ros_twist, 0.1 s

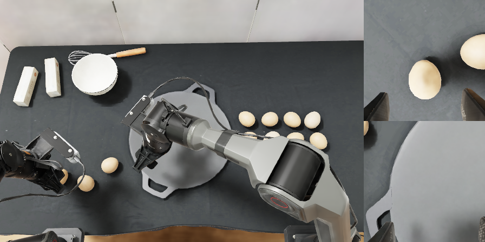R 239 70 93, 4 14 -99, 81 -59 -5, 63. L 190 329 104, 17 -4 -99, -64 -76 -8, 56. Camera -2 -8 866, 38 2 -92, -1 -100 -2

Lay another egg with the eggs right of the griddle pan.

right_twist: {linear: {x: -0.050, y: 0.277, z: -0.016}, angular: {x: 0.20, y: -0.23, z: -0.34}}
right_gripper: {position: 0.063}
left_twist: {linear: {x: 0.006, y: 0.148, z: -0.006}, angular: {x: 0.02, y: 0.01, z: 0.58}}
left_gripper: {position: 0.057}
